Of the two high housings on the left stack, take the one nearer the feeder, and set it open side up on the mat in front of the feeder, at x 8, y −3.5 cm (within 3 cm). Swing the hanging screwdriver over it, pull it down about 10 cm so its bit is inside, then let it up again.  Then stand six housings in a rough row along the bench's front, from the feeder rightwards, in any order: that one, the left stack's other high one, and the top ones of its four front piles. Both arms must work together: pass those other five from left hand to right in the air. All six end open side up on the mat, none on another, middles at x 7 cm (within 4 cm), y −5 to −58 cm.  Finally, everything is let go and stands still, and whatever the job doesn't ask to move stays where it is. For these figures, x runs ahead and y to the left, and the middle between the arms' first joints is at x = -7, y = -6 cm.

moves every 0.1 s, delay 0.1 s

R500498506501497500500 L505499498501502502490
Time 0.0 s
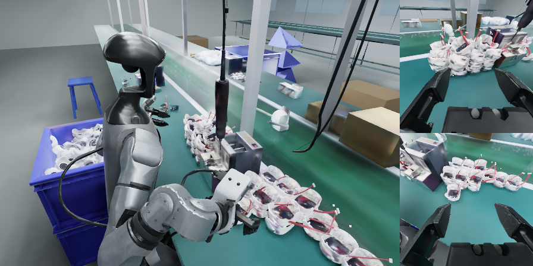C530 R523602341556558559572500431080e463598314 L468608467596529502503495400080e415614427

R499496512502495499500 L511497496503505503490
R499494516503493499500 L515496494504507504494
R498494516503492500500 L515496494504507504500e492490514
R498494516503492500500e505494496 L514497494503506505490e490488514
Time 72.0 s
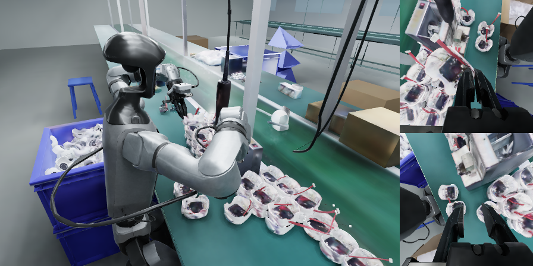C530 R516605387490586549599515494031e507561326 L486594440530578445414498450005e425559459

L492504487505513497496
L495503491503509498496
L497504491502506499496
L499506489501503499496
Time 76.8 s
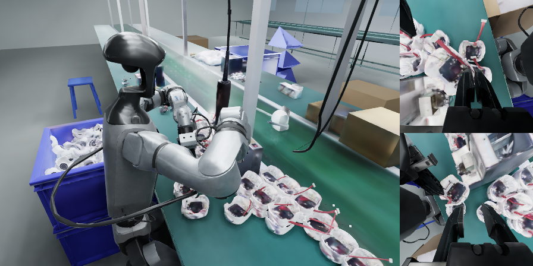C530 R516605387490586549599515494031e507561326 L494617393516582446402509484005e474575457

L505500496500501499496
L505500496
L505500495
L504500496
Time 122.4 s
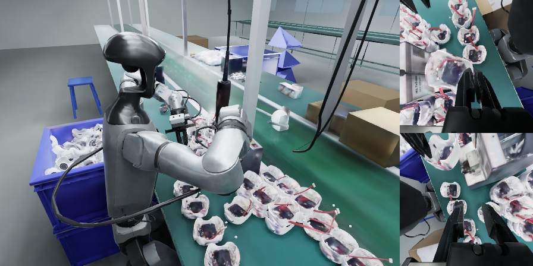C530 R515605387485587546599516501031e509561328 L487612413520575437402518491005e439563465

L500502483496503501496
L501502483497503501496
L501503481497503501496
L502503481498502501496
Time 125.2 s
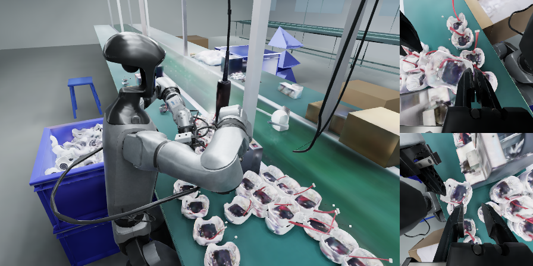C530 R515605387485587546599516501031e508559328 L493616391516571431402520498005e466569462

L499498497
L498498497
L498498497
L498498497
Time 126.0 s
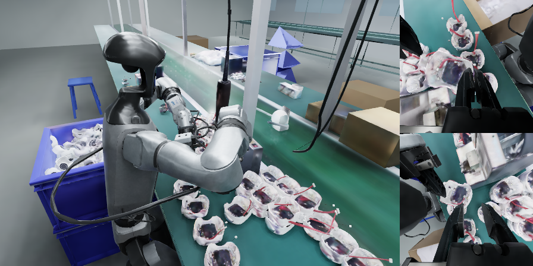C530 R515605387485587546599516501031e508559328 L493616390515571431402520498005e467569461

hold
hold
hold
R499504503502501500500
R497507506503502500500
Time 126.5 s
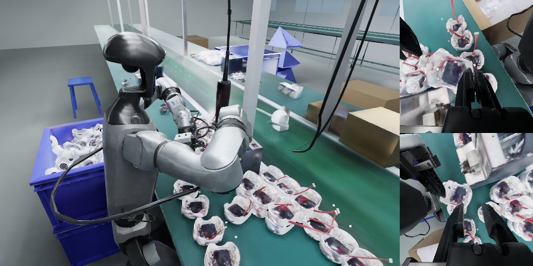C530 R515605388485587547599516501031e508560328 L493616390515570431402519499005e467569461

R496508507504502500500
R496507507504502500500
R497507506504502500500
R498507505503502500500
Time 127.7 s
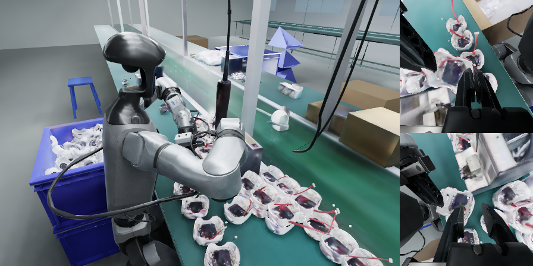C530 R513611392488583554599516498031e508563327 L493616390515570431402520499005e467569461

R499506502
R499506502
R500506502
R500506502
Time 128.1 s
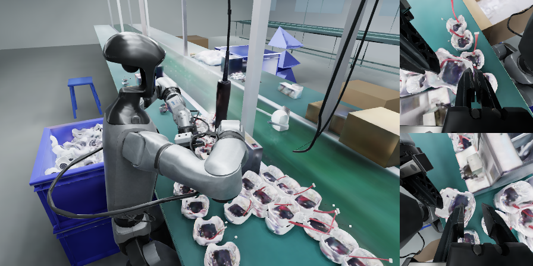C530 R512613393487583554599516498031e509564328 L493616390515570431402520499004e467569461

R500506502
R501506501
R501504501
R501503500
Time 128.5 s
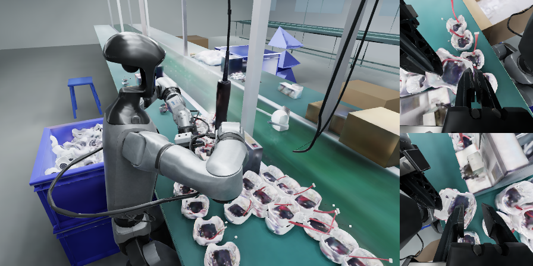C530 R512614393487583554599517498031e510565328 L493616390515570431402520499004e467569461

R501502500500501500468
R501502500500501500468
R501502500500501500483
R499502499500500501488 L498503501
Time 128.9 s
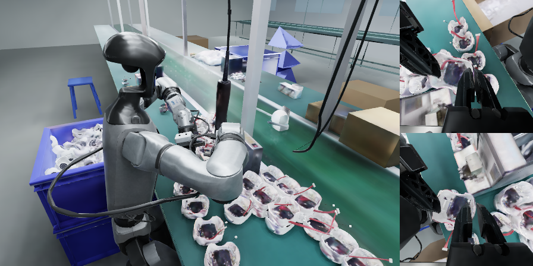C530 R513614394488583554599516497011e510565328 L494615389516569430402521498005e467569461

R499501499500500501489 L498503501
R499500499500500501489 L499503501
L499502502
L499502501
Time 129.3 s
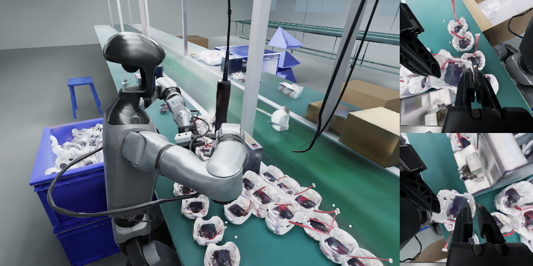C530 R512615394488583554599516497011e510565328 L494615389516569430402521498005e467569461

L499502501
L500502502
L500502501
L499502501
L499502501
L499502502
L500502502501500500528
L499502502501500501528
R500500500500500499494 L501501502501499500519
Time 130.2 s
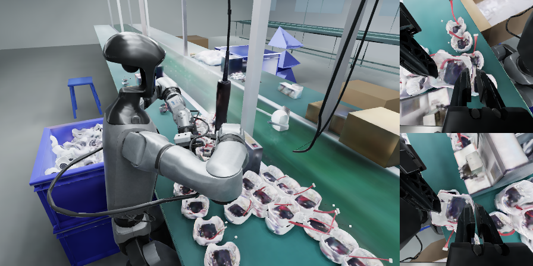C530 R512615393487584553599517497005e509565328 L493616390514570430402519499029e467569461

R500499502
R500499502
hold
hold
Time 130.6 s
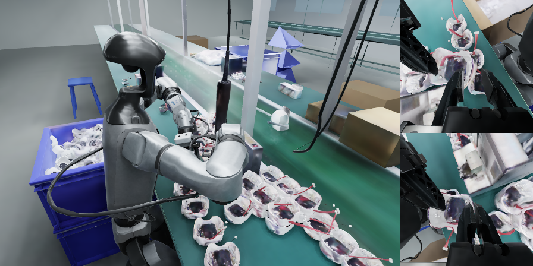C530 R513615393488583554599516497005e509565328 L493616390515571431402519499031e467569461

L500495501
L499491502
L498486503
L498483503
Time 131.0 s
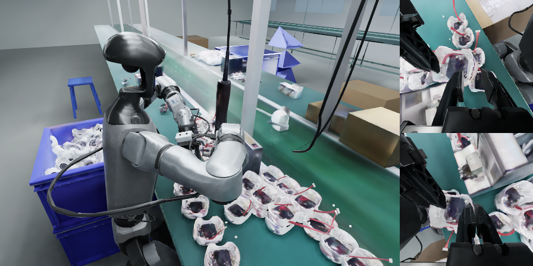C530 R512614394488583554599516497005e509565328 L494614392516572432402520497031e465567462

L497482503
L496482503
L496483502
R503501494 L496488505498500500500
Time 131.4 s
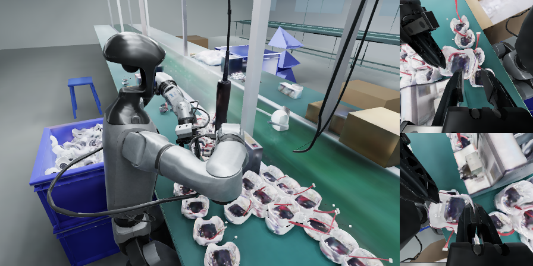C530 R513614394488583554599516497004e509565327 L494609395517572432402520497031e461565463

R505502489501501500496 L495493508498499501500
R507502486502501500496 L495496511499499501500
R506501487503501500496 L494497512500499501500
R506500487503501500496 L495498512500499500500
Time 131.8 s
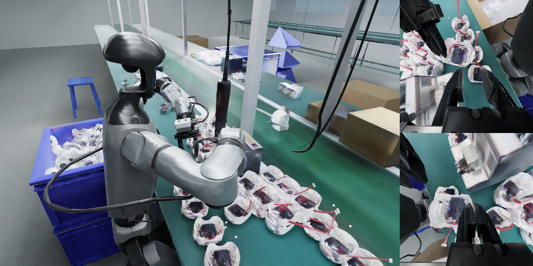C530 R514615388488582555598517495004e506564324 L492607400518572433402517493031e455564465

R505500490 L496498509
R505500491503500499496 L496498508500500501500
R505500489503500500496 L496499510500499501500
R506501486503501500496 L495499512500498501500
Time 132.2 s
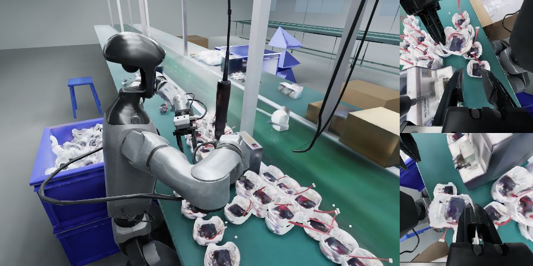C530 R516615384489581558598518493004e502562321 L491607404519573434402516490031e449563465

R506501487 L495499512500498501500
R507502486502501500496 L495499512
R507502485503501500496 L495499512500499501500
R507502484503502500496 L495499512500499501500
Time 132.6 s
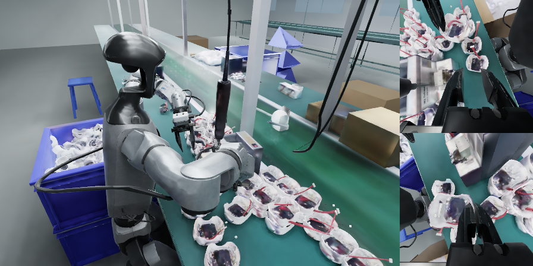C530 R518616379490579560598518493004e498560318 L489607409520574436402515487031e443563465

R506502487 L496499511500498501500
R506502487502501500496 L496500511500498502500
R506502485502502500496 L497500513
R507502483 L497500514500498501500
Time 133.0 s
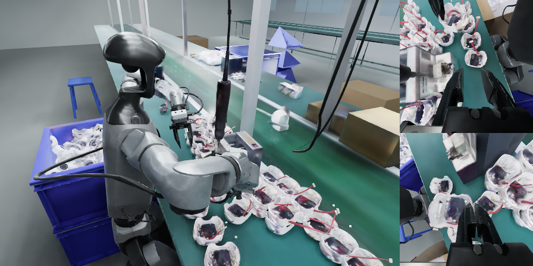C530 R520616374491577563598518491004e495558317 L488607414520575437402513484031e438563465

R507502484502502500496 L497499514500497501500
R507503484 L497499514
R507503482502502501496 L497500514500498502500
R507503482 L497500514500498502500
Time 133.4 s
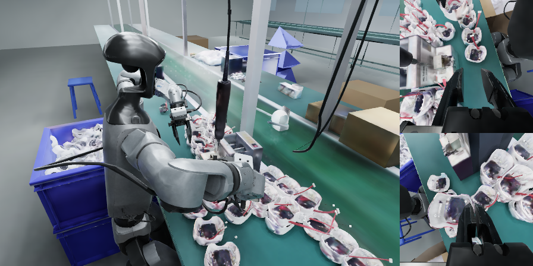C530 R522617369492576565598519490004e493557316 L487607419522576439403512480031e433562463

R506503484502502500496 L497500512500498501500
R505503484 L497500513500498501500
R505503483502502500496 L497500514500498501500
R506503481 L497500515500497501500
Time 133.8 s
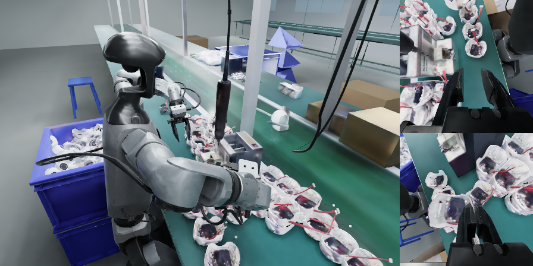C530 R524617364494574567598519489004e492556316 L486607424523577440403511477031e430562462

R507503481501503501496 L496500514501497501500
R507502481501503501496 L496500514501498502500
R506502481501503501496 L496500514500498502500
R506502481502503501496 L497500515500497501500
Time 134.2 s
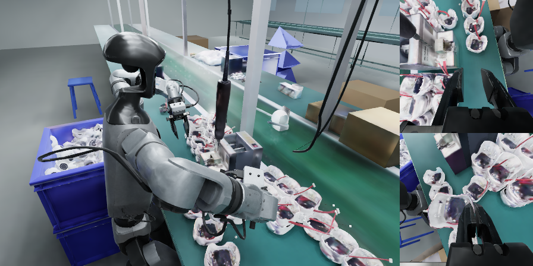C530 R526618359495573568597519487004e492557315 L484607430524578442404509473031e427562461

R505502483502502501496 L497500514
R505503483502502501496 L497499513500498501500
R505503483502503501496 L497500514500498502500
R505503481502503501496 L497500515501497502500
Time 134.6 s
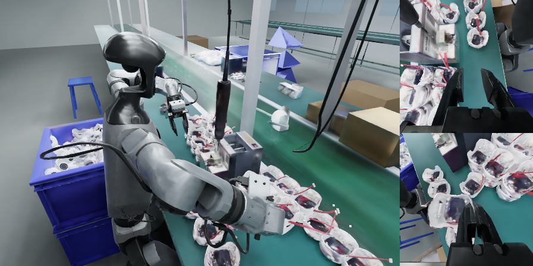C530 R528618354496571571597520485004e492558315 L483607435525579444405508470031e425562460

R505503481502503501496 L497500516501497501500
R505503481502503501496 L496500516501497501500
R505502480502503501496 L496500516500497501500
R505502480502503501496 L496500516500497502500
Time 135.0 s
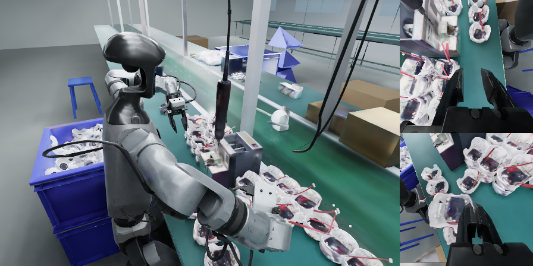C530 R530619348497568573596521484004e493560315 L482607440526580446406507466031e424562459

R505502481501503500496 L497499513
R504503481499505500496 L498500514501498501500
R502503480498506500496 L497500515501497501500
R501503479497507500496 L497500517501496502500
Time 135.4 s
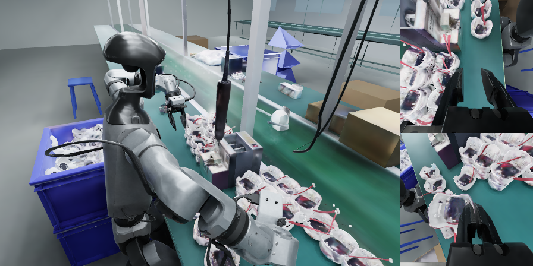C530 R531619343500567574596521481004e493561315 L481607445526581448408506462031e423562459

R501503478497507500496 L497500517501496502500
R502503477497507500496 L498500517501496502500
R502503477497507500496 L497500516501496502500
R501503477497507500496 L497500517501496502500
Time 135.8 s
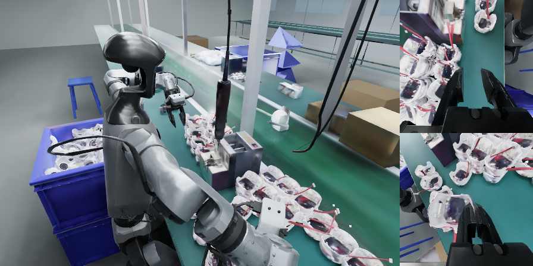C530 R532620337506569572594520474004e493561315 L480607451527583451410504457031e423562459

R500503482497505500496 L498500512
R499503482497505500496 L499500512501497501500
R499503480497506500496 L500501513501497502500
R498504477496508500496 L500501516502496502500
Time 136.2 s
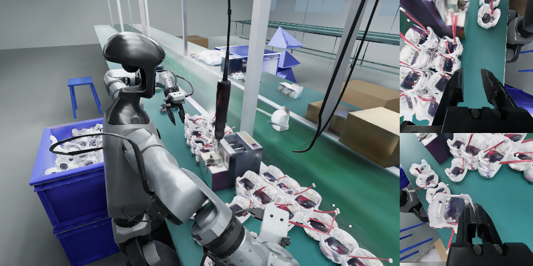C530 R533621333510570571593519468004e493562314 L480607456528584453412503453031e423562459

R499503476496508500496 L500501517502495502500
R499503476496508500496 L499500516502494502500
R500502475495508499496 L500500516501495503500
R498503479496507500496 L500500514501496502500
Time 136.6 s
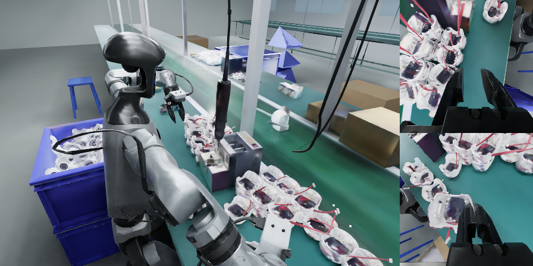C530 R533622327516572568590517461004e492562314 L479607462528586457415501447031e424562460

R498504478496507500496 L501500515502495502500
R498504476495508500496 L501500515502494502500
R498505475495509500496 L502500516502493503500
R498505476495509500496 L503500517502494503500
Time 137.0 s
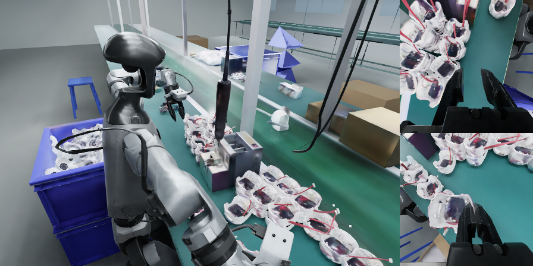C530 R532623322521573565587515454004e492562314 L479608467528587460419499441031e426562460

R498504475494510499496 L503500517503493502500
R497504478495508500496 L502500514502495502500
R497507480496506500496 L502500513502494502500
R498510481496504500496 L503500514502494502500
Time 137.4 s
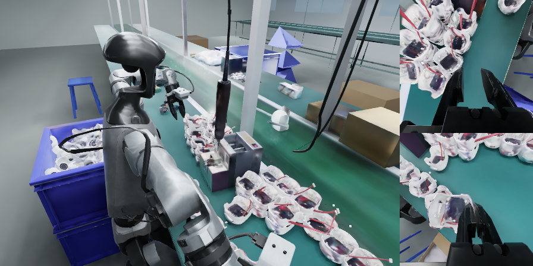C530 R533624317528574561583512446004e491564313 L480608471528589464424497435031e428562461

R496514481496504501496 L504500515503493502500
R496513480495503501496e494515495 L504500515503493503500
R496513480496503501496e493516495 L504500516503493503500
R500507486496502500496 L503499511502495501500
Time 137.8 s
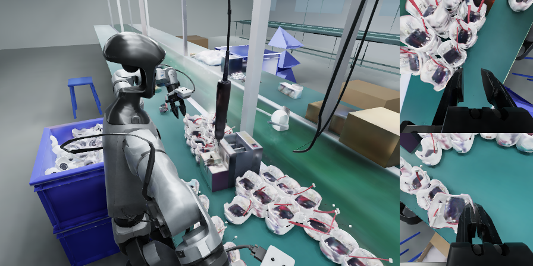C530 R531630312528576558581514443004e491568312 L480609476526591469430496429031e430562462

R505505492497501498496 L504499512502494501500
R499511491496501501496 L505499514503493502500
R498516490496501501496 L506499518504491503500
R497516490496501501496 L506499517503491503500
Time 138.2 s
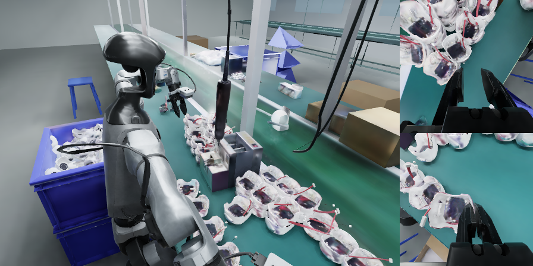C530 R533633313531575559581512443004e490573312 L481610481525593474436496423031e433563463

R496513490496501501496 L505499517503491503500
R496510490496500501496 L505499517503491503500
R496507491496500501496 L504499512503494501500
R495504491497500502496 L504499511502495501500
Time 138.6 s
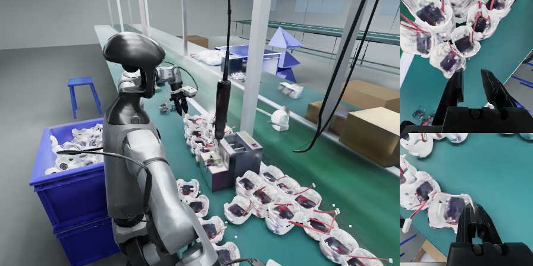C530 R533637312532575558581511442004e490577312 L483610486523595479445495417031e436563464

R495502492497500502496 L504499511502495501500
R495502492497500502496 L503498509502496501500
R495502492497500502528 L502498504
R495502492497500502528 L502498501
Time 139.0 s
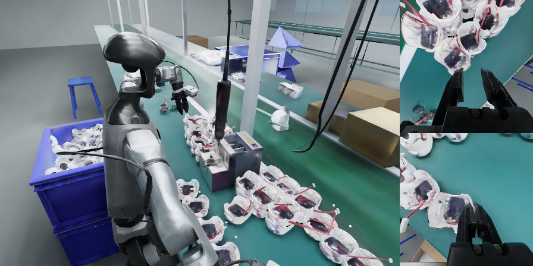C530 R533637312531575558581511443012e490578312 L483611488522596482449495414031e438564465

R495502494497500502520 L503498501
R496501496 L503498501
R498501498 L503498501
R500499498 L502498500
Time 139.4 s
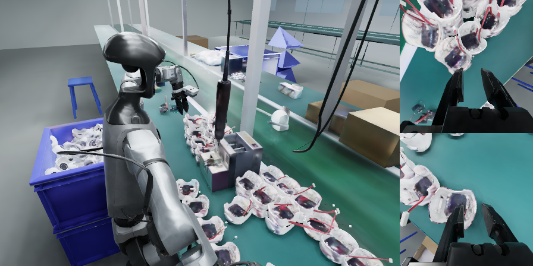C530 R532638311529577557581511443031e490578312 L483610488522596482449496414031e438564465

L502499500
hold
hold
R500496499
R500493499
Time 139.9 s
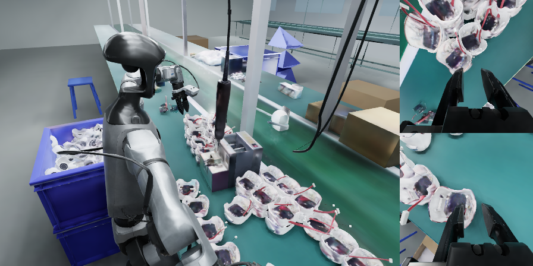C530 R532637310530577556581510443031e490577312 L484610488523596482449496414031e438564465

R499491500
R500492502
R500492501
R501493501
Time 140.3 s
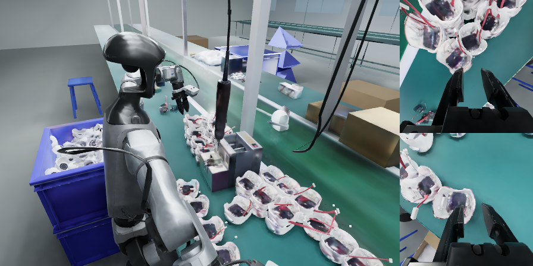C530 R531634310529578556581510443031e490574312 L484610488523596482449496414031e438564465

R500494501
R500494502
R499494502
R500494502e495497498
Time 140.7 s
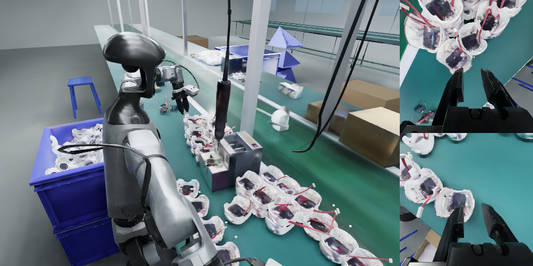C530 R531632309530578555581510442031e490572311 L484610488523596482449496414031e438564465

R500495501e495498497
R502494502
R504493504
R501494503
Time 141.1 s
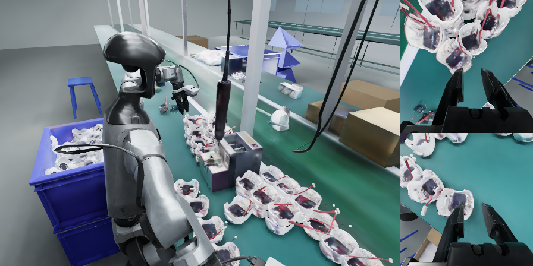C530 R531631309530578555581510442031e489571311 L484610488523596482449496414031e438564465

R500495502
R500495502
R500495501
R500495502
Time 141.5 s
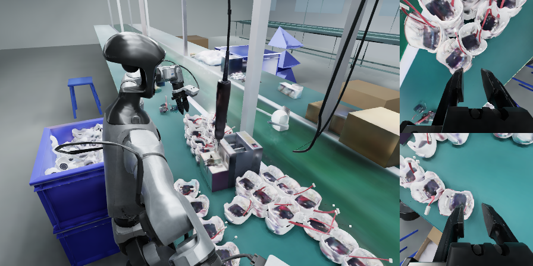C530 R531629309530578555581510442031e489570311 L484610488523596482449496414031e438564465

R500497502
R500498502
R501499502
R501499502
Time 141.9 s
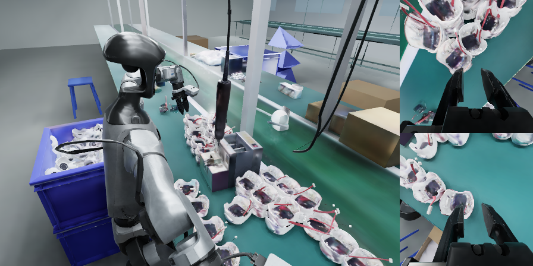C530 R531628309530578556581510442031e489569311 L484610488523596482449496414031e438564465

hold
hold
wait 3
R500500506501498501500 L501505499499501497500
R500499512502496501500 L503511498498503495500
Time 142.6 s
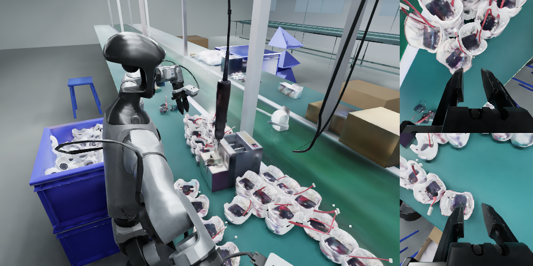C530 R531628310530577556581511443031e489569311 L484611489523596482448497415031e438564465

R499500511501496501500 L503509497498503495500
R499499511500496501500 L503510498498503495500
R500499513500495501500 L503512497498503494500
R501499514500495501500 L502513498498503495500
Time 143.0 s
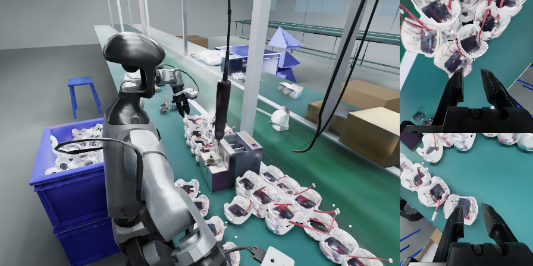C530 R531627314526576559584513447031e489568311 L485615488527594479444498417031e438565465

R500500515501495502500 L504512497498503494500
R500499515501494502500 L504513498498503493500
R500499511500495501500 L503510497498503495500
R500499510499495501500 L503507498498502496500
